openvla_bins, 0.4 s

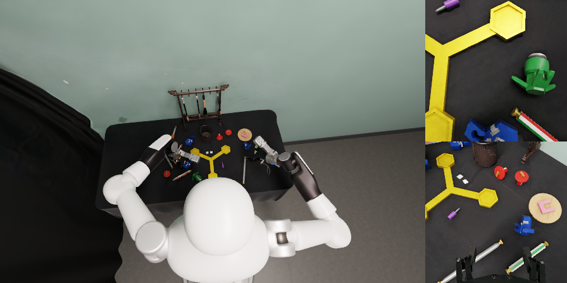R 234 73 1200, -51 -11 85, 67 -67 31, 70. L -177 149 1318, 26 50 83, -34 85 -41, 48. Camera 1267, -2 -44 -90

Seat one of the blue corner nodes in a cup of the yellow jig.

128 128 128 128 128 128 255 132 118 100 127 125 121 14
